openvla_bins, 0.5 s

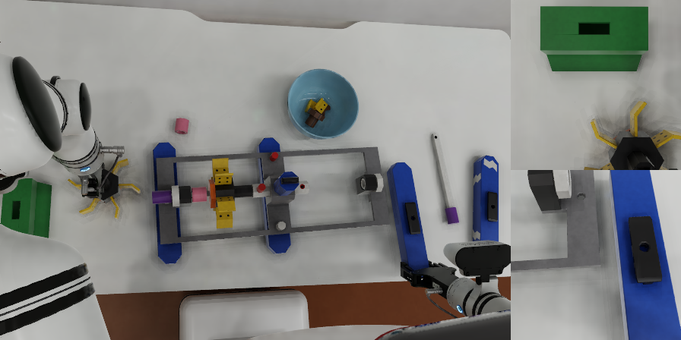R 322 194 887, -19 -10 98, 98 -6 18, 44. L -270 12 763, -18 23 96, -4 -97 23, 36. Camera 892, 17 -23 -96

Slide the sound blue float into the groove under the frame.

126 131 141 128 128 128 0 128 128 128 128 128 128 159
